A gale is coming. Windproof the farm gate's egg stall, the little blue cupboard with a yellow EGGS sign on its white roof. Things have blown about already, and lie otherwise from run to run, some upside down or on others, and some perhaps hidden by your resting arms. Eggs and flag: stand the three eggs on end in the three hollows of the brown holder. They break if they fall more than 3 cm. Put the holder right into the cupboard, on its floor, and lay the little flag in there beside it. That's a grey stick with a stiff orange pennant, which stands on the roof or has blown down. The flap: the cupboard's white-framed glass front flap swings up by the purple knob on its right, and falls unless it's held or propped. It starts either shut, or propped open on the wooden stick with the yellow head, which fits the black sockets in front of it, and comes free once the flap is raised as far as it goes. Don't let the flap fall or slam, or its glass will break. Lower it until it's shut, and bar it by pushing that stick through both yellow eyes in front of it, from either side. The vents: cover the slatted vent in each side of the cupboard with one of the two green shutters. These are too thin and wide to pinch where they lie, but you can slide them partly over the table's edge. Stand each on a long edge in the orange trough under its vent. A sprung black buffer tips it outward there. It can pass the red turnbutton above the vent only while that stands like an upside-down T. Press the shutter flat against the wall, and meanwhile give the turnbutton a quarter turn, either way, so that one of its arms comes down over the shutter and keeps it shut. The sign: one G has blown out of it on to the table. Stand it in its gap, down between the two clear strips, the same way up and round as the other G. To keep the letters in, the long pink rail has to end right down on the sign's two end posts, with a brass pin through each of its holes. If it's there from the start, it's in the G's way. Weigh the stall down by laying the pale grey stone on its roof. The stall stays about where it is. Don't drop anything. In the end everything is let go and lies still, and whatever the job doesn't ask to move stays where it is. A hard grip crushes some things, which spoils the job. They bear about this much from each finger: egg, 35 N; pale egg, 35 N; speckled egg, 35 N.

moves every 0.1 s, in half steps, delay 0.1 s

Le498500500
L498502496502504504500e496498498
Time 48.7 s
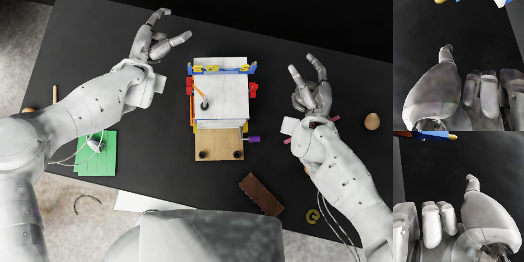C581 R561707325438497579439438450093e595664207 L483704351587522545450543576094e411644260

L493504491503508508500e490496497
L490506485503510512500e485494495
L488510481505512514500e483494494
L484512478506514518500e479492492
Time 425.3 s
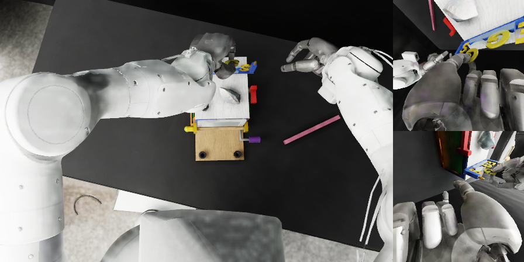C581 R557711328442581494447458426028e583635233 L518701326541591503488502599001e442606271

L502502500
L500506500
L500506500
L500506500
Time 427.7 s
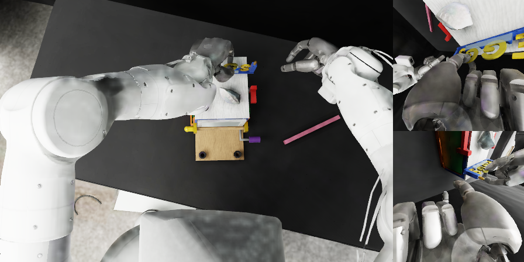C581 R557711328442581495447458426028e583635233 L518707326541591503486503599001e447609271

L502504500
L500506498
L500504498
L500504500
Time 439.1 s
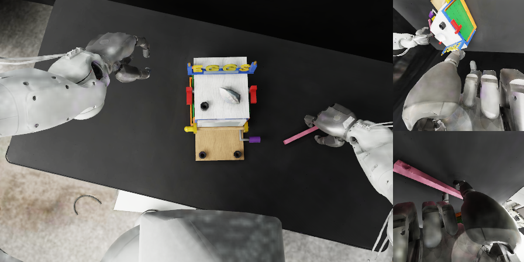C581 R587750288497600498541500409028e593642224 L464687320541591503486503599027e405586256

R503496492
R505494491
R505494491
R505496491
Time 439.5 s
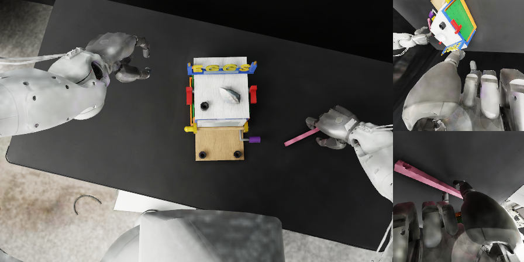C581 R588749286497600498541500409028e594640223 L464687320541591503486503599027e405586256

R505496491
R505496489
R505496489
R502492496
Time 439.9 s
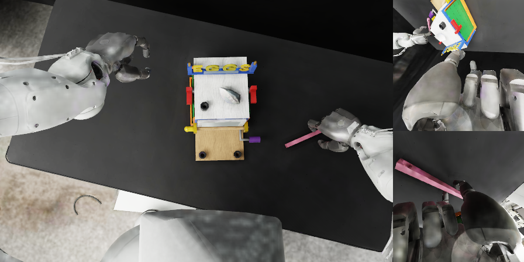C581 R589749284497600498541500409028e595639222 L464687320541591503486503599028e405586256

R500488500
R491474511
R482462522
R489476515
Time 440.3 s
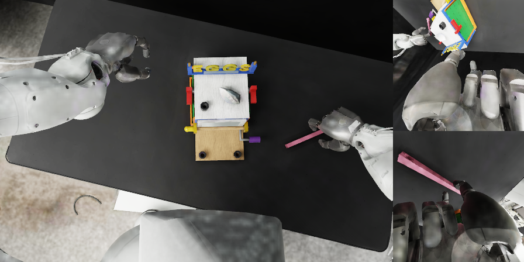C581 R587744285497600498541500409028e596635222 L464687320541591503486503599028e405586256

R498494502e505502493
R500502498
hold
hold
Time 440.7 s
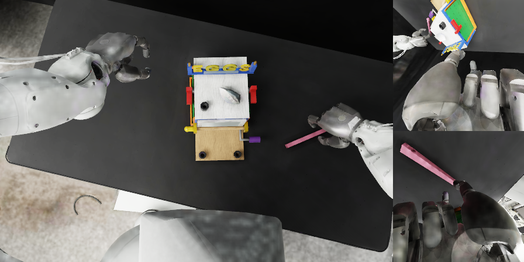C581 R587742286497600499541500409028e597634221 L464687320541591503486503599028e405586256

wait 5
R502502500
R504504502
R504504502
R504504502
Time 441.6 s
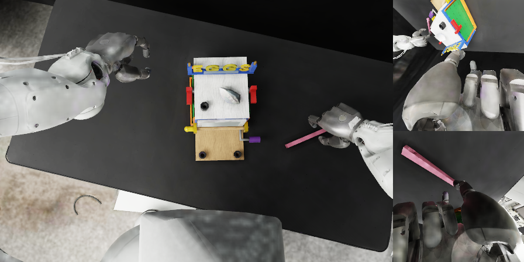C581 R587743287497600498541500409028e597634221 L464687320541591503486503599028e405586256

R504504502
R502506502502502500500
R502506504
R504504502
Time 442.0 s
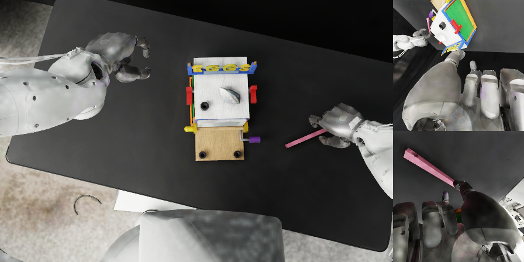C581 R588744287497600499540500408028e597635221 L464687320541591503486503599028e405586256

R504504502
R504504502500500498500
R502504502
R504504502
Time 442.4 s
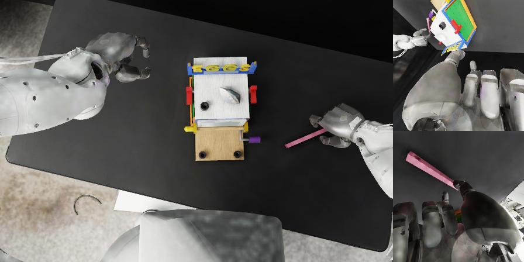C581 R589745287498600499540500408028e596637222 L464687320541591503486503599028e405586256

R504506502
R504506504
R504504502502502500500
R502502502
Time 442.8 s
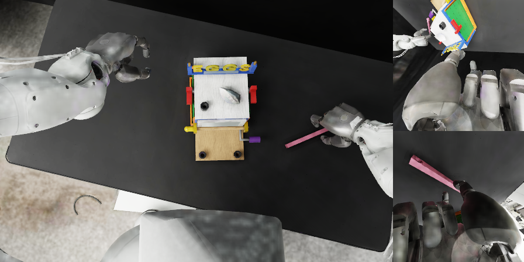C581 R590746287498600499540500408028e596638222 L464687320541591503486503599028e405586256

R504504502
R504506502
R502504502
R502504502500500498500
